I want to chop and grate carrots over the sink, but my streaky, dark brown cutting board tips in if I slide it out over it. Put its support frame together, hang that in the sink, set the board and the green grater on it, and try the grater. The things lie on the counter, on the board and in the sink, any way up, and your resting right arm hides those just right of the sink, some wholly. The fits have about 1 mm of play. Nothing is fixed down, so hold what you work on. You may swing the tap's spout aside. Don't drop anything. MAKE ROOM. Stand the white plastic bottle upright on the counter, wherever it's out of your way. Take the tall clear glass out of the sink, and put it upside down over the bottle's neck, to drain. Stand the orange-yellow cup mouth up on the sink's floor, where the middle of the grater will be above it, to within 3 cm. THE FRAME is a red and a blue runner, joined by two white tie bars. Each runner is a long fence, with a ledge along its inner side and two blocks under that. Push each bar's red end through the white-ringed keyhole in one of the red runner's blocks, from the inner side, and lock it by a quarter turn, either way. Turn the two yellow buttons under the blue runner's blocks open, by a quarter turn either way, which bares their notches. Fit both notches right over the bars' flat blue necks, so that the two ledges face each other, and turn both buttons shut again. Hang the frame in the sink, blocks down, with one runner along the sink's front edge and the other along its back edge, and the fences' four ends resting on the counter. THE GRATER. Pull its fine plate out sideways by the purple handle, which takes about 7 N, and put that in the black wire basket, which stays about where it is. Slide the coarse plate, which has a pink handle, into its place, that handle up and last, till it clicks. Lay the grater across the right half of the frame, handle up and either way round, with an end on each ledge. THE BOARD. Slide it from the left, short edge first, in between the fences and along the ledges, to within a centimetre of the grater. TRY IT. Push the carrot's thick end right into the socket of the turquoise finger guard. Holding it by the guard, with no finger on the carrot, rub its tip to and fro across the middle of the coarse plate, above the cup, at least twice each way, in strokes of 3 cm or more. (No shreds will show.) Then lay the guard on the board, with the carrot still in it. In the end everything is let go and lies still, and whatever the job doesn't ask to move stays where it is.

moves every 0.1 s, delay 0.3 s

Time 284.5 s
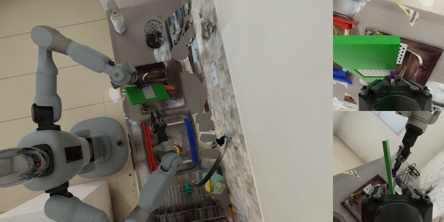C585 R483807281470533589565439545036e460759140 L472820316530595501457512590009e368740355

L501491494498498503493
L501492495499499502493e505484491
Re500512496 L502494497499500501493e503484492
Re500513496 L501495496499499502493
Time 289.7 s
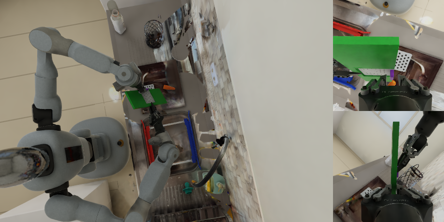C585 R479812291469532589565439545012e462769145 L470811309517598496452512587028e374727348

L504480503487494494511e478508508
L505482503485492493508
R500499500500500503490 L505485502483492493511
R501497500500500505490e500509501 L506484501483492493507
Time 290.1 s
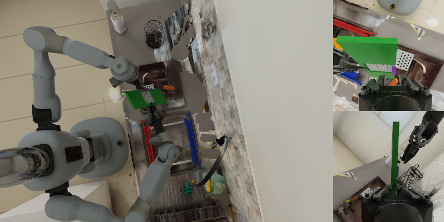C585 R479812291469532589565439545012e462769145 L470802309522597488450521584034e368727349

R502496499500499511490e501514504 L506484501483492493511
R503495498500499516490 L506484501484492493508
R506495498500499518490 L506484502484493493511
R506495498500499519490 L506484501483493493507
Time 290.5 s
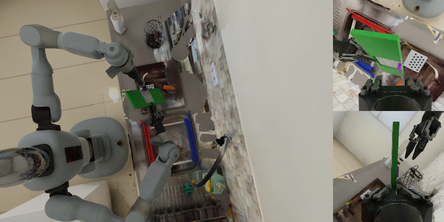C585 R479811291466530589569443545012e463771146 L472795309533589469445544570046e360736354

R506495499500499520490 L506484502483492493505
R505495499500498520490 L505484502483492493500
R505494499500498519490 L504484501484493494500
R505494498500499519490 L504486499485494494500
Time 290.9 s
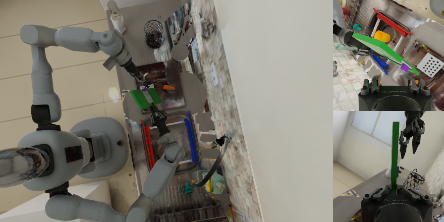C585 R480807291458519589580462546012e463776150 L474789310545577454443564552057e353749358

R505494498500499520490 L503489499489496495500
R504494498501498520490 L502493499493497497500
R503494499501498520490 L501494498497499498500
R503494498500498520490 L500497498
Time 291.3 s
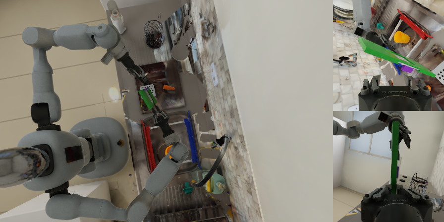C585 R482803290453506588587485548012e463782154 L476784311555562444445577531058e347761360

R503495498500498519490 L500498498
R502495498500498517490 L500499499
R500497498500498512490e499505505 L499499499
R499497498501498511490
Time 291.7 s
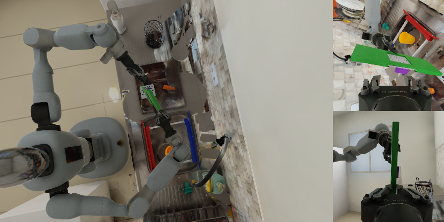C585 R484800290451491587586509549012e463788158 L477782311557558442446580526058e346764360

R499498499500498511490
R499498499500498512490
R499498498500498510490
R499498498500498508490
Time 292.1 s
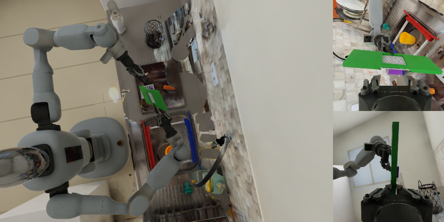C585 R485797289453481586583524551012e462791159 L477782310558558442446580526058e346764360

R498499498500498504490
R497500499
R497501499
R496501499
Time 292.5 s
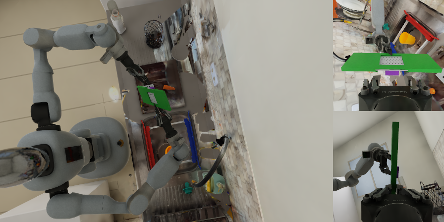C585 R486796289455475586579534551012e462793160 L477782310558558442446580526058e346764360

R496501499
R496501499
R497501499
R498501500
hold
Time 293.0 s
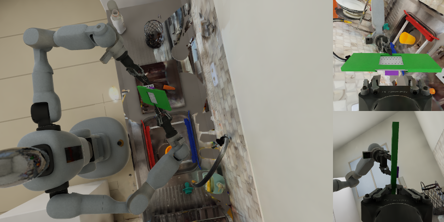C585 R486796289454475585578534552012e462794160 L477782310558558442446580526058e346764360

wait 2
L503503497
L505505495
L507510493500500499500
L508511493
L506511492
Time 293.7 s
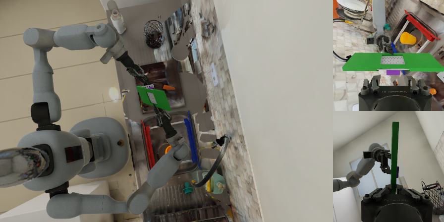C585 R485796289454475585578534552012e462794160 L477782310558557442447581526058e346764360

L505508494
L504506495
L504506496
L504506496
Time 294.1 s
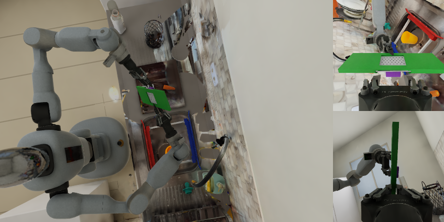C585 R485796289454475585578534553012e462794160 L480785307559556442448581526058e347762360

L503505498
L503505498
L503505497
L502505498
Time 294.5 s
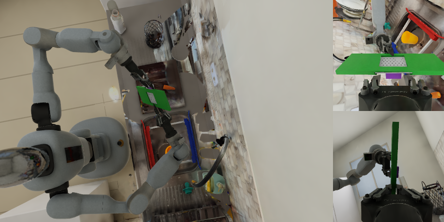C585 R485796289454475585578534553012e462794160 L482786305559556442448581526058e348761360

L501503499500500500460
L501502500500500500460
L500502500500500500460
L500500499500500500462
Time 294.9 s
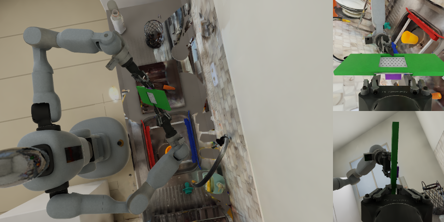C585 R485796289454475585578534553012e462794160 L482787304559556442448581526053e349760360

L501500499500500500462
L500500499500500500462
L500500500
hold
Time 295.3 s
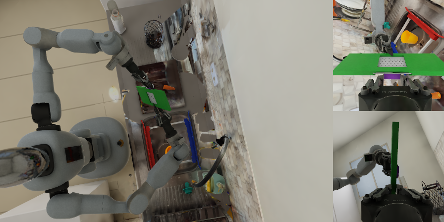C585 R485796289454475585578534553012e462794160 L482788304559557442448581526040e349760360

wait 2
L500499501
L499499502
L498498504
L498496507
L498494509
L497494511
R502500498 L496491516
R502500498 L494489520
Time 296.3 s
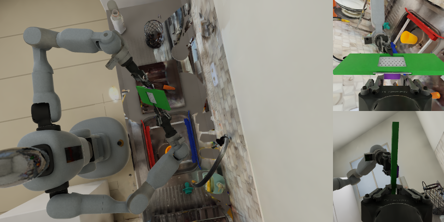C585 R485796289453475585578534553012e462794160 L482788305558557442447581526040e348760360

L493487522
L492486523
L493486523
L494487522
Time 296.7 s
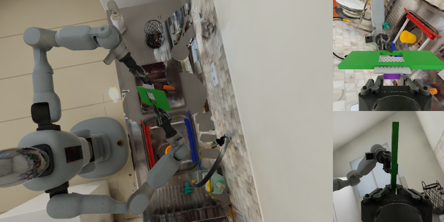C585 R485797289454475585578534553012e462794160 L479784311558557442447581526040e347763360

L496491515
L497492513
L496493512
L497493512
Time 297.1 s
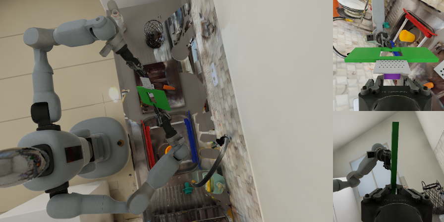C585 R485797289454475585578534552012e462794160 L476780318558557442447581526040e346765360

L497494510
L498495509
L499496507
L499497506
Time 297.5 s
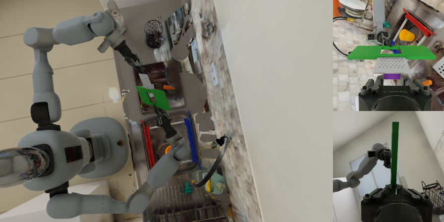C585 R485796289454475585578534552012e462794160 L475778322558557442447581526040e346766360

L498496506
L498495508
L499496508
L500497505
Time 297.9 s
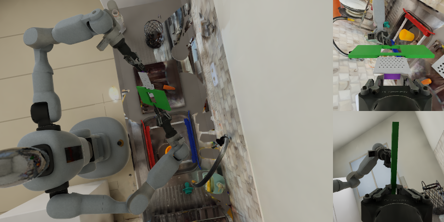C585 R485796289454475585578534552012e462794160 L474777323558557442447581526040e345766360

L500498503
L500499502
L500499502
L500499502
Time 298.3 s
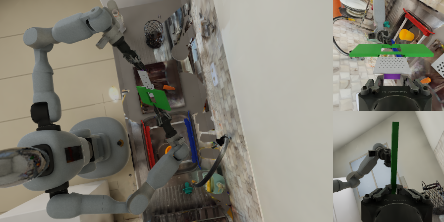C585 R485796289454475585578534552012e462794160 L474776325558557442447581526040e345766360

L500499502
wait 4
L501501505501499501490
L503502510503498501490
L506503519506496502490
L508505525508496504490
L509506530509495505490
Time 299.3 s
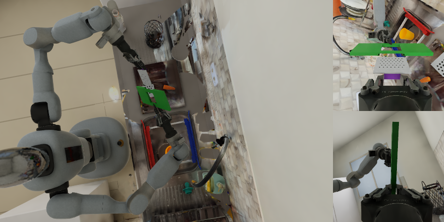C585 R485796289454475585578534552012e462794160 L474776327559557443447581526040e346765360

L509507534510494505490
L509507535510494504490
L509507534510494504490
L509507533510494505490
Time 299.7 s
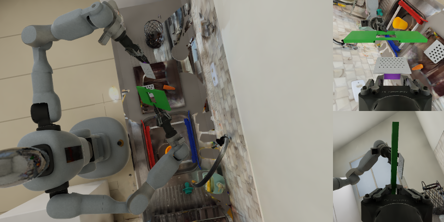C585 R485796289454475585578534552012e462794160 L477777337559566454442575532040e348758360

L509507533510494505490
L509506534510494505490
L509507534510495505490
L509506534510495505490
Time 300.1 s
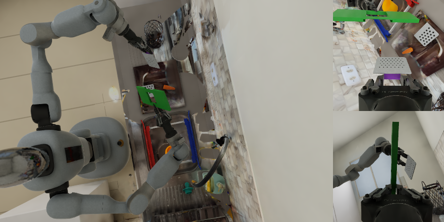C585 R485796289454475585578534552012e462794160 L481780351558575469435566537040e352750358

L509506534510494505490
L509506535510494505490
L509506534510494505490
L508506535510494506490
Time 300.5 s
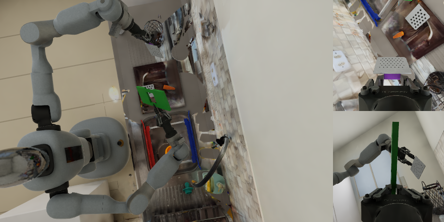C585 R485796289454475585578534552012e462794160 L485782364555582485428556541040e357742356

L508506534510494506490
L508506535510494505490
L507507535510494505490
L502509534510494507490
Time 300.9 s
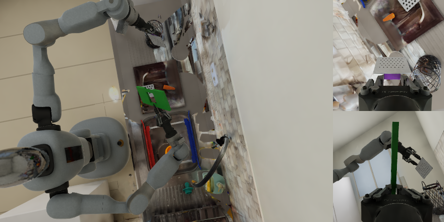C585 R485796289454475585578534552012e462794160 L489784380549587503420543542040e366734353

L499511532509494508490
L494514529508493510490
L490516525507493510490
L492512517506495508490
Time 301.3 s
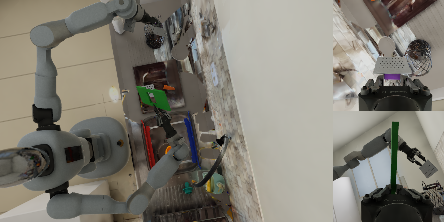C585 R485796289454475585578534552012e462794160 L490787391542589517414532541040e373731350

L493510513505496507490
L494509511504497506490
L494508510503498505490
L494507509503498504490
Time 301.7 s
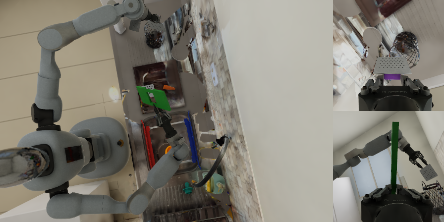C585 R485796289454475585578534552012e462794160 L487792400529591528408518536040e380729347

L496505506502498504490
L498504504502498503490
L498504504502499502490
L497504504502499503490
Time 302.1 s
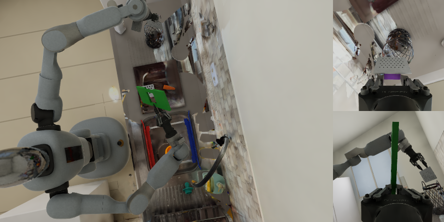C585 R485796289454475585578534552012e462794160 L485795404522592533406510533040e384729346

L497505504501499503490e507495494
L497504504501499503490
L498501504
hold
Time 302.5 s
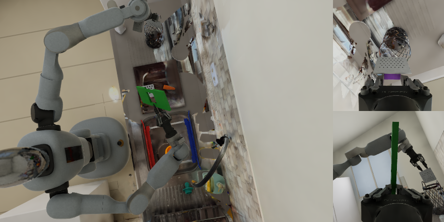C585 R485796289454475585578534552012e462794160 L484797405519592535405507531040e386729345

hold
hold
hold
hold
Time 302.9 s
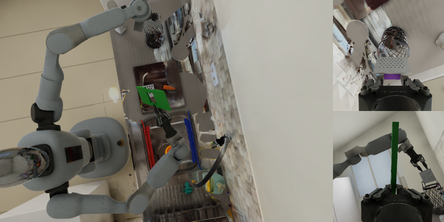C585 R485796289454475585578534552012e462794160 L484797406517592536405505531040e387728343

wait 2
L499504500
L499508500
L500516500
L499522500
L499525500499500502490
L499525500
L500523501
L500522501499500501490
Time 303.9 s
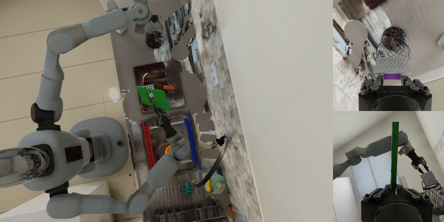C585 R485796289454475585578534552012e462794160 L484803406516592536405505531040e388729344

L499525500
L500524501498500501490
L500522502
L500523502499500501490
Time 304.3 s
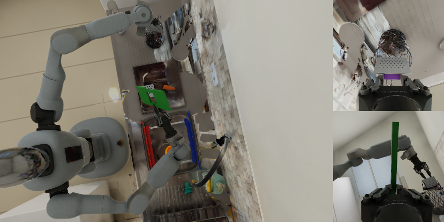C585 R485796289454475585578534552012e462794160 L484812406515593535405503531040e389732345

L500521502499500501490
L500520502
L500516501499499501490
L500514501
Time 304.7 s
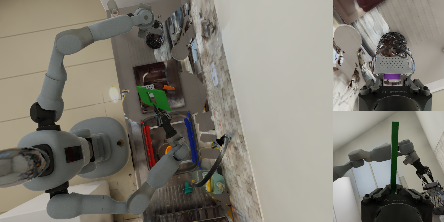C585 R485796289454475585578534552012e462794160 L484822407513593533405503531040e392735345

L501513502
L502513501499500500490
L501513501
L501513500
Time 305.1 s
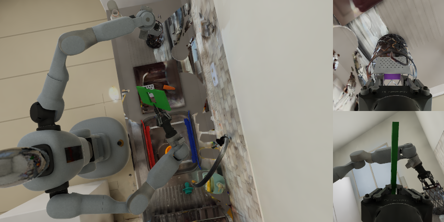C585 R485796289454475585578534552012e462794160 L484828407512594532405501530040e394738346

L501513500499500500490
L501513500
L501509501
L502506500e501507502
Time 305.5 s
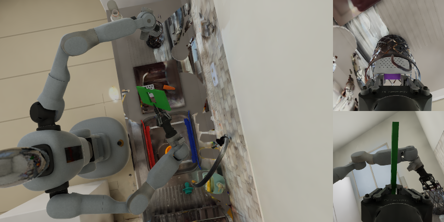C585 R485796289454475585578534552012e462794160 L484834407511594531405501530040e396741346

L501505500500500500490e501507503
L500507500
L499507502
L500504502
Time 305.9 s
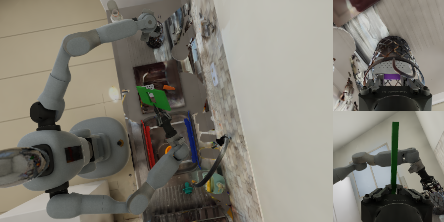C585 R485796289454475585578534552012e462794160 L485837407511595530405501531040e397742346

L500503501500500500490
L500504501
L500504501
L500502501
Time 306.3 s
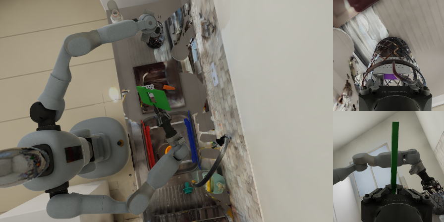C585 R485796289454475585578534553012e462794160 L484840407510595530405501531040e397744346

hold
hold
hold
L501500500499500500514
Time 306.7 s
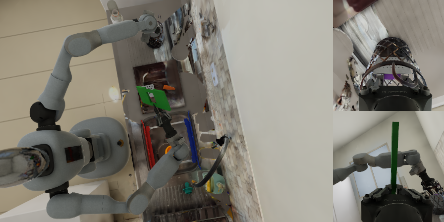C585 R485796289454475585578534553012e462794160 L484841407510595530405501531040e397744346

L500500500499500500509
L500500501500500500507
hold
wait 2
R502499498499502500490 L500495499
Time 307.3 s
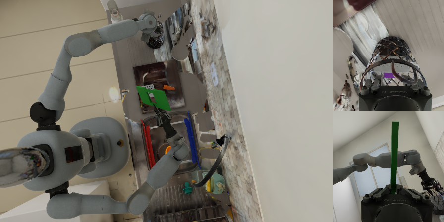C585 R485796289454475585578534553012e462794160 L484841408510595530405501530048e398745346

R503497495497504499490 L500491499
R506494490494509497490 L500480499501500499500
R507492487491512496490 L500473499
R504494488490514496490 L500468499501500498500
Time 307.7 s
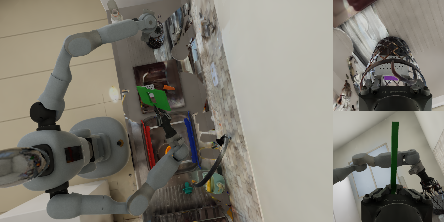C585 R486796288456476587580535549012e461792155 L484839408510595530405501531048e397743346

R502496491491515495490 L499468499501500498500
R498499496491515495490 L498466499502500498500
R498500498492515495490 L498467499
R498501500493515495490 L498467498502500499500
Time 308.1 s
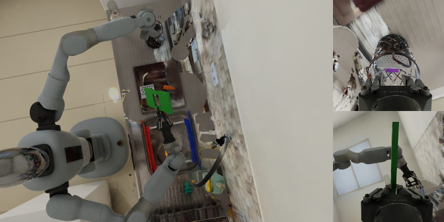C585 R491794285473489596589536529012e460786141 L485829407512594531405502531048e394740346

R499503501493516495490 L499467498502500498500
R498504501493516495490 L501469496503502498500e487492502
R497504501494516495490 L501473495503503498500
R498505499495517495490e497488491 L506485486502508498511
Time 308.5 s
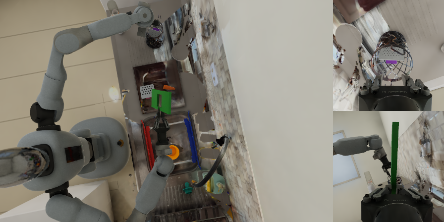C585 R494796284500503600595531499012e456780128 L484813406515593534405504531048e389734346

R498507498495517494490e498489495 L509494482503513499511
R497509496495516494490 L512505475504517500519
R497510494496516494490 L513509472504519501513
R498511492497517494490 L513512468504520501520
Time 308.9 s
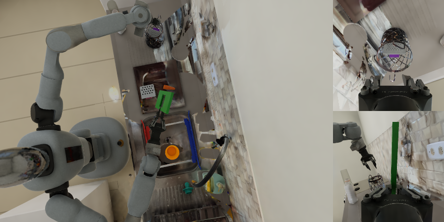C585 R496798283523510597594525475012e454777124 L485805404520591537408504538053e385732347

R497513492498517494490 L513511469504520500513
R495517490499517495490 L512512468503520500520
R496519488499517495490 L511512468503520501513
R496521485499517494490e508513521 L510513468503520500520
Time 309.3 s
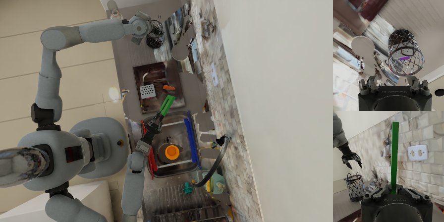C585 R498802279549512586585514450012e455777125 L491808393529588537421501561075e380732349

R495522483500516493490e508516524 L508515468503520500513
R495526481501516493490 L502518469502520501509e489501503
R496528480501517493490 L500519469501520501500e489499502
R496529481500516494490 L497519472501520501500
